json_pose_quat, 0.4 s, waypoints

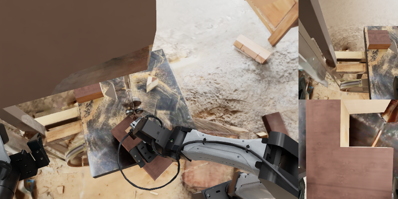R 238 4 56, 28 34 -90, 45 -87 -19, 98. L 270 303 320, 83 3 -56, 3 -100 -1, 98. Camera 61 39 812, 42 -13 -90, -30 -95 0
{"right": {"position": [0.238, 0.004, 0.056], "rotation": [0.140, -0.951, -0.212, -0.178], "gripper": 0.098}, "left": {"position": [0.270, 0.303, 0.320], "rotation": [0.013, -0.882, -0.011, -0.471], "gripper": 0.098}}

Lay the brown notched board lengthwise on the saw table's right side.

{"right": {"position": [0.234, 0.017, 0.049], "rotation": [0.108, -0.953, -0.212, -0.188]}}
